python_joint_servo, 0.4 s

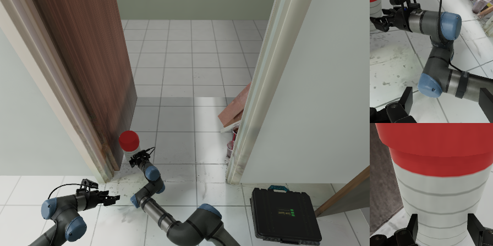R joints -42 -168 -32 -8 82 4, 844 360 82, 69 54 -47, 62 -79 0, 61. L joints -40 -70 -118 -87 44 69, 458 358 319, 52 -51 -69, -40 -85 33, 79. Camera 11 -19 1373, 67 3 -74, 5 -100 0
right.servo_j([-0.741, -2.937, -0.553, -0.143, 1.428, 0.063])
right.gripper.move(0.061)
left.servo_j([-0.692, -1.229, -2.059, -1.512, 0.767, 1.213])
left.gripper.move(0.079)

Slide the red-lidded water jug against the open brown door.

right.servo_j([-0.747, -3.024, -0.377, -0.237, 1.434, 0.060])
